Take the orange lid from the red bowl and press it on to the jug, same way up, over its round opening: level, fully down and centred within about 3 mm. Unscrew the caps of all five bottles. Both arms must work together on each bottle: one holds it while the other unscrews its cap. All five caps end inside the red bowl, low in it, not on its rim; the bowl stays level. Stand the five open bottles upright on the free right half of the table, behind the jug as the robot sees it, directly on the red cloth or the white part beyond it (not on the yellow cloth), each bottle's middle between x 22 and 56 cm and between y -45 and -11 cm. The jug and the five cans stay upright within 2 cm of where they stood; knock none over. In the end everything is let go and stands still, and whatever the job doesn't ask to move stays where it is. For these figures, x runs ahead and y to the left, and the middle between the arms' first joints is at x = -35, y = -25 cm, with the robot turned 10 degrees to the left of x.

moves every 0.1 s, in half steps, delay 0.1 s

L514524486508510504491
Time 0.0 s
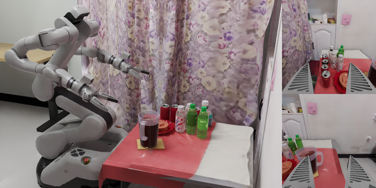C520 R465663635587537467465500406119e320610708 L511657754589532467465500406119e360611815

L528548471516520509491
L549576448524534513475
L564590436529542515482
L572596429534548517473
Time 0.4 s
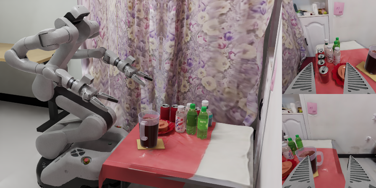C520 R465663635587537467465500406119e320610708 L518673746577547456446509416088e380625822

L573594427536550517484
L570588428538552516476
L565584432540552517487
L560570438542552517482
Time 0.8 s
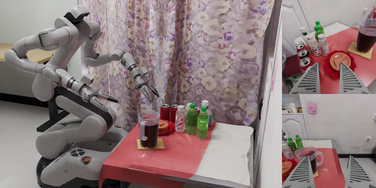C520 R465663635587537467465500406119e320610708 L526696730548570447418515445055e426635830

L559558445541552515491
L556542448541550513489
L558526449540548511495
L552512445540548511495e691400380
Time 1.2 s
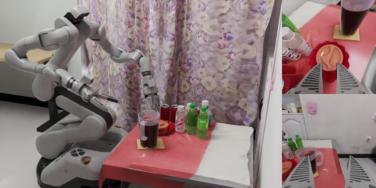C520 R465663635587537467465500406119e320610708 L525712717517588456402510483040e470623820

L547504436541552513500e672398351
L543490438533544509500e632408354
L542478440525536506500e595420370
L542470457508518499500
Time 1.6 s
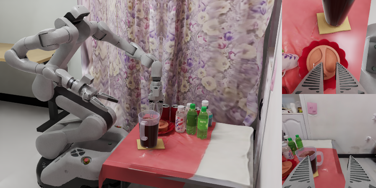C520 R465663635587537467465500406119e320610708 L527717709496597477401499514039e493611800

L525476476499506496500
L507494495
hold
hold
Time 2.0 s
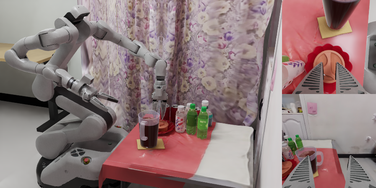C520 R465663635587537467465500406119e320610708 L530714706497597477401501517039e497607793

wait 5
L501522496
L498544490
L496552489501500502494
L494546489501500502494
L497536491
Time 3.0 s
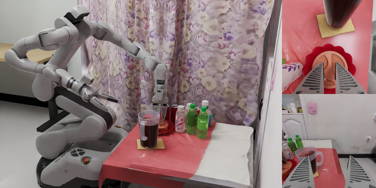C520 R465663635587537467465500406119e320610708 L530722704497597477401501517033e497610790

L495532493
L497520497500500500467e504498492
L497508499500500500467e505492496
L504496499499500498486
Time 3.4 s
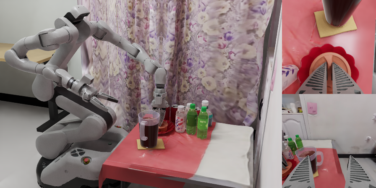C520 R465663635587537467465500406119e320610708 L529727703497597477402501517013e496611788

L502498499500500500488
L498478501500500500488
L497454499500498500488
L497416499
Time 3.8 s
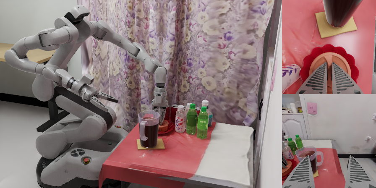C520 R465663635587537467465500406119e320610708 L530722703497597477402501517013e498608789

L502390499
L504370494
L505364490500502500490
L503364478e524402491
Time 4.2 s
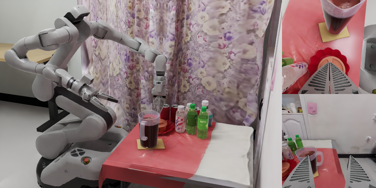C520 R465663635587537467465500406119e320610708 L529699702496597477402500518000e501597790

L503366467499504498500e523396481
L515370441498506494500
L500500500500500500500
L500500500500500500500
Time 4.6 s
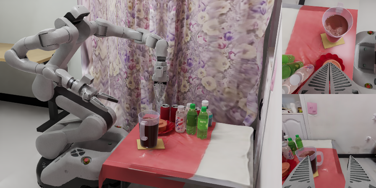C520 R465663635587537467465500406119e320610708 L530682696497597477402502520000e504584787

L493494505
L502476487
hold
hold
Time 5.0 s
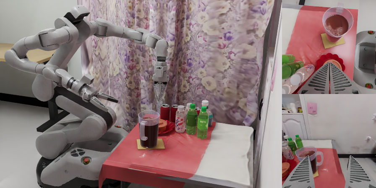C520 R465663635587537467465500406119e320610708 L529681697496597477402501520000e504584787

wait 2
L495524510501500502514
L497546520500498500508
L497580533500498500518
L495602540500500500511e488540532
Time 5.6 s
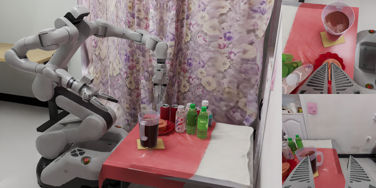C520 R465663635587537467465500406119e320610708 L529689700496597477402501519011e503588790

L495610546500498500520e486540533
L500606547500498500514
L497588539500498500515
L494572532500498500509
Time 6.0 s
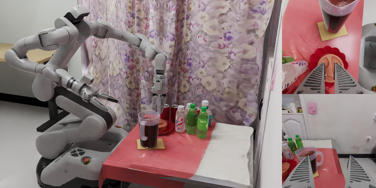C520 R465663635587537467465500406119e320610708 L528709708496597477402500518032e501595795

L500538517500500500505
L503514508
L505502502
L503502501
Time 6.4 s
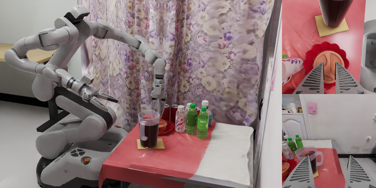C520 R465663635587537467465500406119e320610708 L527713710496597477402500518036e499598796

L503502501
L503500501
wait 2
L501524497
L502548493
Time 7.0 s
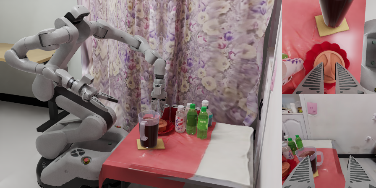C520 R465663635587537467465500406119e320610708 L528715710496597477402500518036e499599795

L498554490
L498546488
L498536490499500498496
L498530490
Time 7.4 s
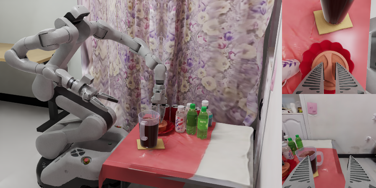C520 R465663635587537467465500406119e320610708 L528724708497597477402501518035e499603793

L497518492500500500464
L499506496500500500467
L499500498500502500487
L499500498500502500487
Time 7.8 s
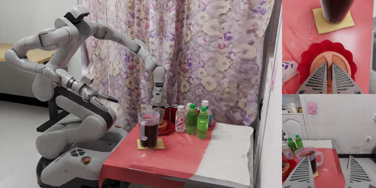C520 R465663635587537467465500406119e320610708 L528726708497597477402501519013e499604792

L499476498500500500487
L499452498
L501414496
L501390496
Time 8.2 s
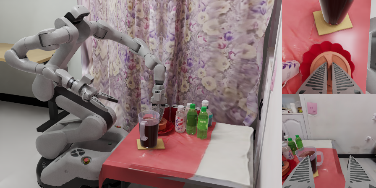C520 R465663635587537467465500406119e320610708 L527718708496597478402500519013e500600793

L506372487
L508366480499502498490
L511366460
L510372445497504499490
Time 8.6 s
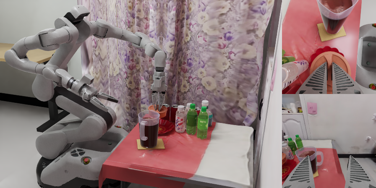C520 R465663635587537467465500406119e320610708 L529694704497597478402501519013e502588792

L507388419497508499490
L510400405499508498490
L493422386500510500490e508428393
L477440377499512498490e499436386
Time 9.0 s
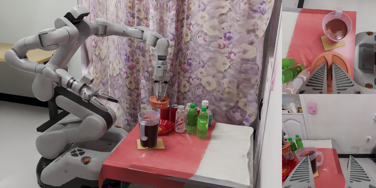C520 R465663635587537467465500406119e320610708 L528676688494597478403500524013e504577778

L461460369499512496490
L445480371497512499490
L433500384500512500490
L432508395500510500490e468486401
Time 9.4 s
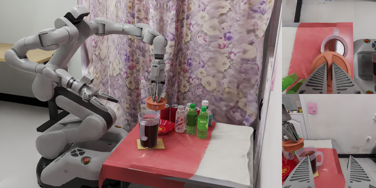C520 R465663635587537467465500406119e320610708 L520672664494597478405501531013e502571758

L445510420500508500490e470484424
L460504438497506499490
L480500467
L487500488
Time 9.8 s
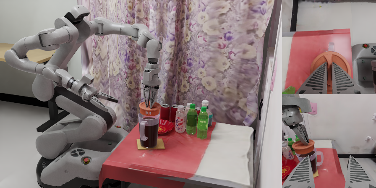C520 R465663635587537467465500406119e320610708 L512673652493597478406501535013e498570746

L497500497
L497500497
L497498497
L497498497
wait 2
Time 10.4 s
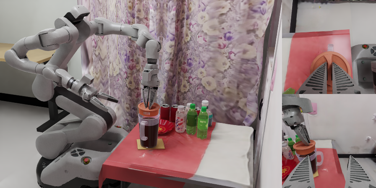C520 R465663635587537467465500406119e320610708 L511673652493597478406501535013e498571745

hold
L497514499499500498490
L497528499497500497490
L496540501
L500544506
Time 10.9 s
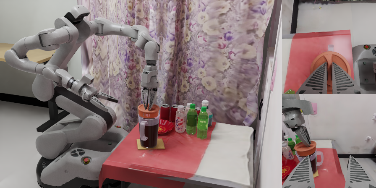C520 R465663635587537467465500406119e320610708 L511678651494597476406503535013e498573746

L501544504
L503544503
L501532502e498506494
L499520503e498498494
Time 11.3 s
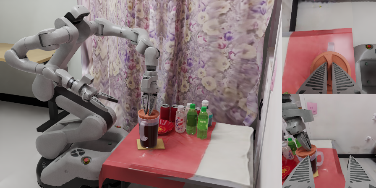C520 R465663635587537467465500406119e320610708 L511685652494597476406503534013e498577746

L500506500
hold
hold
hold
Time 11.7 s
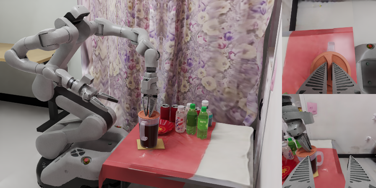C520 R465663635587537467465500406119e320610708 L511686652495597476406503535013e498577746

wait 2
L498500501
L498496501
L498496501500500500514
L498496501500500500512
L502472506500500500514
L510448511499498498505
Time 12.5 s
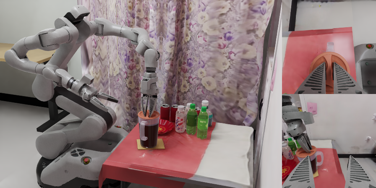C520 R465663635587537467465500406119e320610708 L510685652494597476406503535024e499576747

L537450525495492498510
L559466540491486499508e524486566
L591488563489476498515e530506595
L610494575483470495512
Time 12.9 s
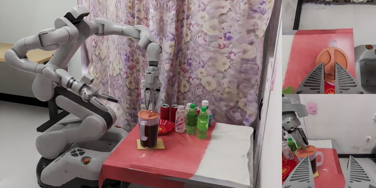C520 R465663635587537467465500406119e320610708 L520677658497595470404505527037e502575759

L613506589482466498517
L609514595483466500512
L601520602480460499513
L592522607476456498508
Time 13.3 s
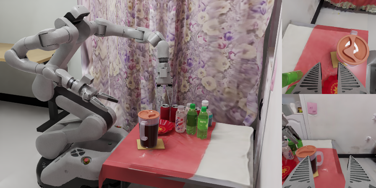C520 R465663635587537467465500406119e320610708 L542676673507590456400509502055e503583783

L577536625474450499509
L567544631471446498506
L548556634472444499505e412574645
L534562630473444501500e401556627
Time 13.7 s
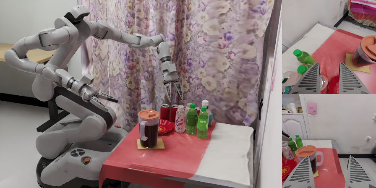C520 R465663635587537467465500406119e320610708 L557679694528578443407507464063e493597810

L526550608478454499500
L510548586485466501500
L497532546492484503500
L497516520
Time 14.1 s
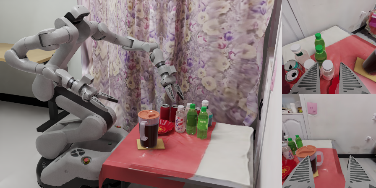C520 R465663635587537467465500406119e320610708 L561685710542570442419501442063e480603825

L499502504
L503496501
L503496501
L503496501
hold
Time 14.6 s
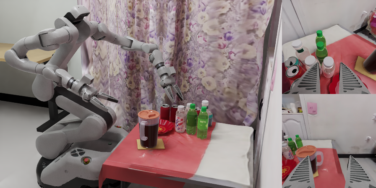C520 R465663635587537467465500406119e320611708 L561686710542570443419500442063e480604825

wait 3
R517500507496496501500 L511512490
R533502516492490501500 L520526480
R558498524487484500500 L525534468500500500496
R570502530484482502500 L528534465
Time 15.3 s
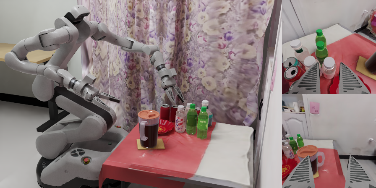C520 R471664638588537471471495405119e322617704 L564690708542571443419501442063e481606822

R586500537481478500495 L522528467497500499493
R592498537478476499495 L518520474
R595496540477474500494 L510510486500500500469
R595496540477474502500 L504502494500500500471
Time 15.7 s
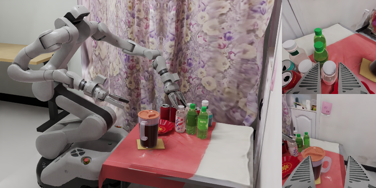C520 R487665646592535480486481403113e329632691 L567695703542570442419501442043e484610818

R596496537477474502500 L502500499500500500486
R598496537477474500500 L500504500500498500486
R596496537477474500495 L500476500500498500486
R596496536477474500495 L500446500
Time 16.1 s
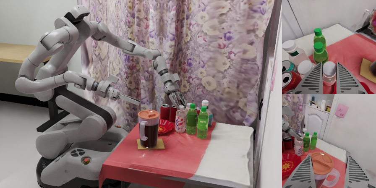C520 R505666655594534492504467406109e343645676 L567693702542570442419501441042e483609819

R597494533477476500494 L481408507496500495490
R596494531477476500500 L462388514490500491490
R596492529477476500500 L448408510483502487490e441484566
R598494529475476501500 L446432503477502485490e431494563
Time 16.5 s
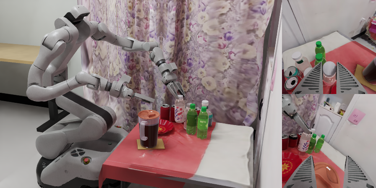C520 R523667663593535504521454414103e361653661 L563670703547561437419502441042e478606826

R598492529475476501495 L451462471469502479490
R597490527477476500495 L469470443460502472490
R589490523478478499495 L486474426454502472490
R584486521480480497500 L492478420453502475490
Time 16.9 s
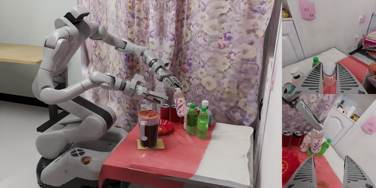C520 R540668671591539515536443426097e380655650 L558660693555532423418503443042e468612830

R567486516484484497500 L502482435463500479490
R553488513489488498500 L505484449471500485490
R529490504493494498500 L506490475485500493490
R513492500 L503496490493500498490
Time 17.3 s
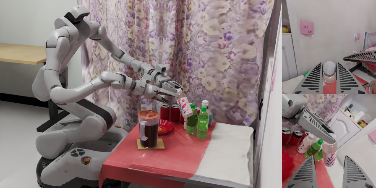C520 R550667674590539519541437434096e391653646 L558657683557510419418501443042e465625825

L504498499
hold
hold
hold
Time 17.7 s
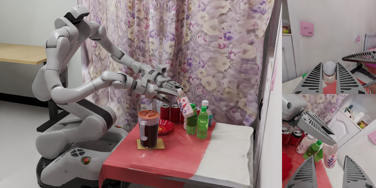C520 R551667674590539519541436435096e394653646 L559657682557509419418500443042e465627824

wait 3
R525510506500500500495
R552522509500500500495
R576524511502502499494
R585522512
R572516512501500497495
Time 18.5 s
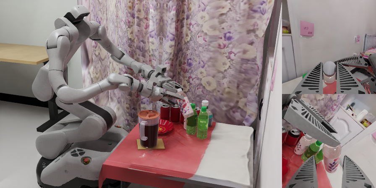C520 R563674677590540519542437434088e401653649 L559657682557509419418500443042e465627824

R556508507
R529502504499500498460
R511496500500500500460
R503498503500500500475 L499498498500500500507
